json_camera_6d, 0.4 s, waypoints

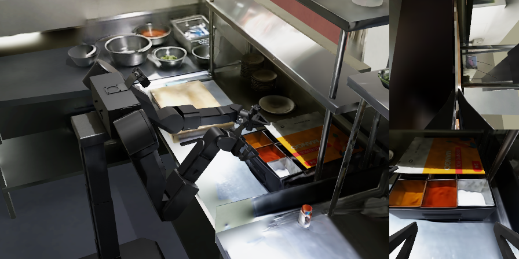R 212 68 1754, 78 23 58, 40 52 -75, 99. L 331 -24 2048, 89 32 -33, 5 -77 -64, 2. Base. Camera 1248, 0 -83 -56
{"right": {"position": [0.212, 0.068, 1.754], "rotation": [0.475, -0.824, -0.309, 0.404, 0.516, -0.755], "gripper": 0.099}, "left": {"position": [0.331, -0.024, 2.048], "rotation": [0.460, -0.548, 0.699, 0.047, -0.771, -0.635], "gripper": 0.002}, "base": [0.000, 0.000, 0.000]}

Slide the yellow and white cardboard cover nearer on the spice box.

{"right": {"position": [0.212, 0.068, 1.754], "rotation": [0.474, -0.824, -0.310, 0.404, 0.516, -0.755], "gripper": 0.099}, "left": {"position": [0.328, -0.033, 2.037], "rotation": [0.462, -0.517, 0.720, 0.081, -0.785, -0.615], "gripper": 0.000}, "base": [0.000, 0.000, 0.000]}
